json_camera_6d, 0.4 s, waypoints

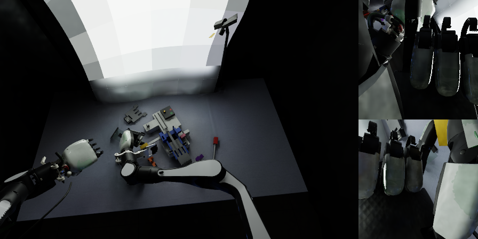R -163 126 933, 0 47 88, 55 74 -39, 16, tips 51 94 63, 57 55 70, 21 75 0, 32 74 -16, 44 72 -32. L -351 159 769, 16 53 83, 71 -65 28, 51, tips 36 -112 69, 39 -38 77, 15 -76 5, 30 -74 -7, 46 -73 -20. Camera 953, 0 -45 -89
{"right": {"position": [-0.163, 0.126, 0.933], "rotation": [0.838, -0.482, 0.258, 0.546, 0.739, -0.394], "gripper": 0.016, "thumb": [0.051, 0.094, 0.063], "index": [0.057, 0.055, 0.070], "middle": [0.021, 0.075, 0.000], "ring": [0.032, 0.074, -0.016], "little": [0.044, 0.072, -0.032]}, "left": {"position": [-0.351, 0.159, 0.769], "rotation": [-0.687, -0.546, 0.479, 0.708, -0.650, 0.275], "gripper": 0.051, "thumb": [0.036, -0.112, 0.069], "index": [0.039, -0.038, 0.077], "middle": [0.015, -0.076, 0.005], "ring": [0.030, -0.074, -0.007], "little": [0.046, -0.073, -0.020]}}

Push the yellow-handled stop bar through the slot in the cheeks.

{"right": {"position": [-0.142, 0.114, 0.940], "rotation": [0.853, -0.470, 0.228, 0.522, 0.751, -0.405], "gripper": 0.010, "thumb": [0.051, 0.094, 0.063], "index": [0.057, 0.055, 0.070], "middle": [0.021, 0.075, 0.000], "ring": [0.032, 0.074, -0.016], "little": [0.044, 0.072, -0.032]}, "left": {"position": [-0.352, 0.159, 0.769], "rotation": [-0.688, -0.546, 0.478, 0.708, -0.650, 0.277], "gripper": 0.057, "thumb": [0.036, -0.111, 0.069], "index": [0.039, -0.038, 0.077], "middle": [0.016, -0.076, 0.005], "ring": [0.030, -0.074, -0.007], "little": [0.046, -0.073, -0.020]}}
